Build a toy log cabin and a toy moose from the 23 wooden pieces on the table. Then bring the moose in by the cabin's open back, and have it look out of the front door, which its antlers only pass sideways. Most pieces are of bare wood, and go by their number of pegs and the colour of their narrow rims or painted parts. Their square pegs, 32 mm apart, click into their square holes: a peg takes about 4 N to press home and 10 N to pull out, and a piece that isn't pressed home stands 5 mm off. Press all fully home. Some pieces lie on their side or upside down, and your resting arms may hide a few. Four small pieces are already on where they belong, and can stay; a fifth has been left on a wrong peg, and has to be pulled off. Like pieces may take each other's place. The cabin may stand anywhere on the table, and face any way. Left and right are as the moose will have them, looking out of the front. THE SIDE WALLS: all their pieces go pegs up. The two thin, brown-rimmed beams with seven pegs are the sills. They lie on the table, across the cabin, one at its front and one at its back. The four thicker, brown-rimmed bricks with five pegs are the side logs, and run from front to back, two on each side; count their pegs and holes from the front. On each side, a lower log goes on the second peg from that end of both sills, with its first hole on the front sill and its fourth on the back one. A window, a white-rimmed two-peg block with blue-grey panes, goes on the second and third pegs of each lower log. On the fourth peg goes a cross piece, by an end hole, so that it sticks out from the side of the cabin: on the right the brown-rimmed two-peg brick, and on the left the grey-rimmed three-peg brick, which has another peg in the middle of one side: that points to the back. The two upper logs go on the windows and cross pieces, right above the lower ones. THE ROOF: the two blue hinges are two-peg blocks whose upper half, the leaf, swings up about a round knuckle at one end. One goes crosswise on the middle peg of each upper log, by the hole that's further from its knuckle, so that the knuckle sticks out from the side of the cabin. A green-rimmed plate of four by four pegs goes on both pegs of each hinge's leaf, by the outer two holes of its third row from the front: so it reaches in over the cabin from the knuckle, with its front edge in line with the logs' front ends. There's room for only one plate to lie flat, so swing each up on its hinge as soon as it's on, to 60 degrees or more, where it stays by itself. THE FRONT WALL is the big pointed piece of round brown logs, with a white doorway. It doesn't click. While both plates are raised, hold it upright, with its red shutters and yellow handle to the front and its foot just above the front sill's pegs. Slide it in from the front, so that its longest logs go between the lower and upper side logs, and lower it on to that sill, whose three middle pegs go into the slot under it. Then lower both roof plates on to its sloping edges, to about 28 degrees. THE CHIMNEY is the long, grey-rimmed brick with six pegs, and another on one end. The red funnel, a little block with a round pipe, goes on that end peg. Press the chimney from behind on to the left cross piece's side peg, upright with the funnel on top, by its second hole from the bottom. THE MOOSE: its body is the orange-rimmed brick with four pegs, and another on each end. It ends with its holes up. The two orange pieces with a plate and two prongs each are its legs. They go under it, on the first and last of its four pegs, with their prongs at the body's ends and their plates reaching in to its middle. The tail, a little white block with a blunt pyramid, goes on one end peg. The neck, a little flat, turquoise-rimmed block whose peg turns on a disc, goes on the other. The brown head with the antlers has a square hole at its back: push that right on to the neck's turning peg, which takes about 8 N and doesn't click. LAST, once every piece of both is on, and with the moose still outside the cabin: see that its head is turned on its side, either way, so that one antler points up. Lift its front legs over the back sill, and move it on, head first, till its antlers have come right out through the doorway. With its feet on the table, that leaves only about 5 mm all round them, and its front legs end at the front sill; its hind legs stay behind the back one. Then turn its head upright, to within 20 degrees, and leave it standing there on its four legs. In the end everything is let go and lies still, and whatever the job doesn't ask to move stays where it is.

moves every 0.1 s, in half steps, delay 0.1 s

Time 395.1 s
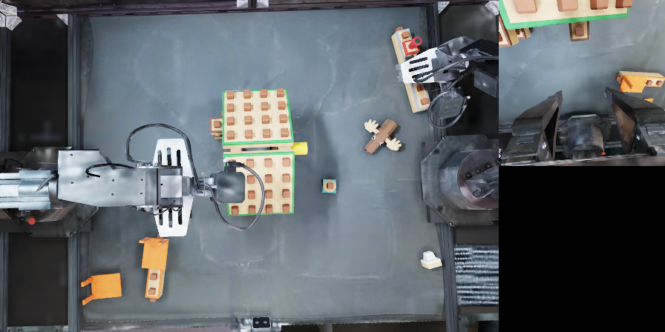C586 R595707323494598520597501524031 L468665252500600500503500400056

L438510497508538492500
L444514497512556491500
R500478498 L464520496516568491500
R502454498 L480520497520572491500
